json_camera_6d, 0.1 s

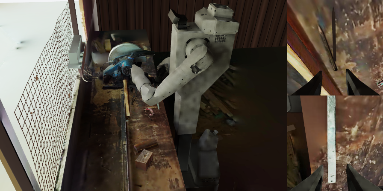R 115 -52 2288, -14 81 57, -98 -5 -17, 33. L -81 -29 2255, -1 84 54, 95 18 -26, 34. Camera 1337, 0 -83 -56
{"right": {"position": [0.115, -0.052, 2.288], "rotation": [0.104, 0.590, -0.801, -0.984, -0.054, -0.167], "gripper": 0.033}, "left": {"position": [-0.081, -0.029, 2.255], "rotation": [0.318, -0.512, 0.798, 0.948, 0.183, -0.260], "gripper": 0.034}}

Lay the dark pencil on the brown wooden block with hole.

{"right": {"position": [0.115, -0.052, 2.288], "rotation": [0.103, 0.590, -0.801, -0.985, -0.054, -0.166], "gripper": 0.034}, "left": {"position": [-0.078, -0.034, 2.262], "rotation": [0.308, -0.506, 0.806, 0.951, 0.180, -0.251], "gripper": 0.034}}
